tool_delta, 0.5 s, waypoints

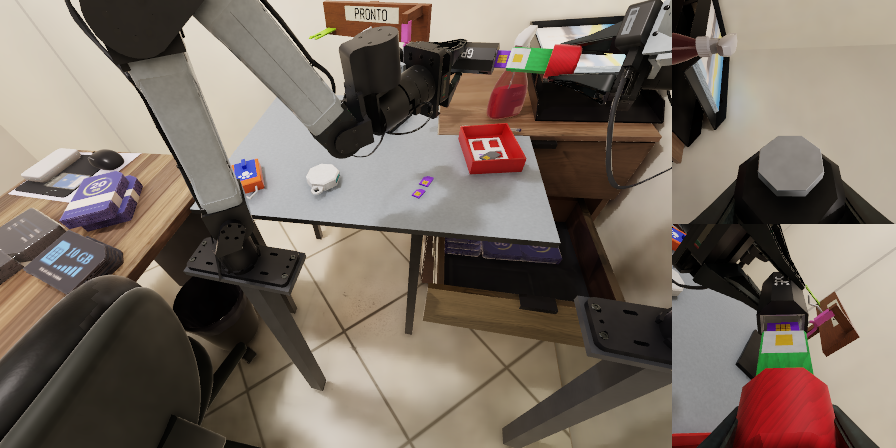R 299 204 457, -79 10 61, 32 -78 54, 40. L 168 205 528, 76 -9 64, -5 -100 -8, 40. Camera 438, -10 73 68, 99 14 0

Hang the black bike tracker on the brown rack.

R503499516501499501493 L500500500500500500460
